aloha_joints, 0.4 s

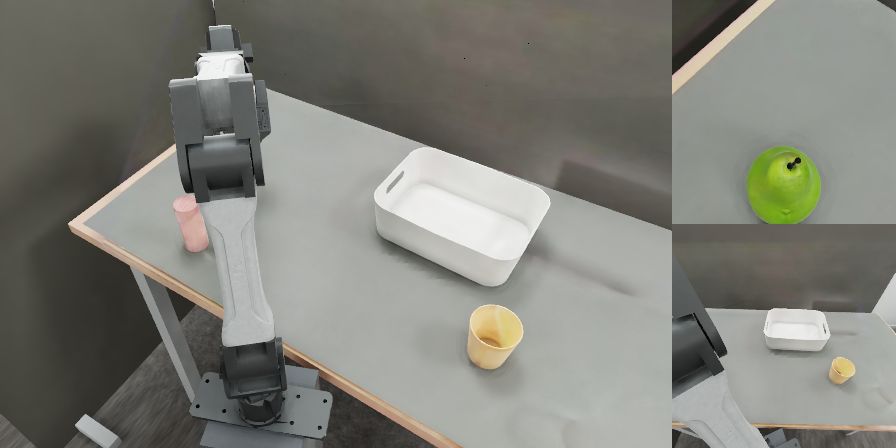R joints 19 114 95 -32 0 0, 471 166 111, 60 21 -77, 33 -94 0, 74. Camera -315 -168 721, 69 13 -71, 18 -98 0
[0.340, 1.992, 1.658, -0.551, 0.002, 0.001, 1.00]

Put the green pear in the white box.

[0.342, 2.163, 1.743, -0.475, 0.006, 0.001, 1.00]
